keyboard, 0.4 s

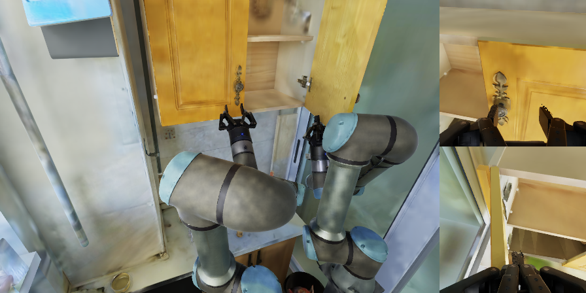R 400 326 822, -6 -82 57, -100 0 -10, 1. L 55 267 791, -13 -52 84, -99 1 -14, 57. Camera 1055, 0 49 87, 100 0 0

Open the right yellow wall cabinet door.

R> d18 w2 k1 x1 L> d7 r7 w4 i3 x1
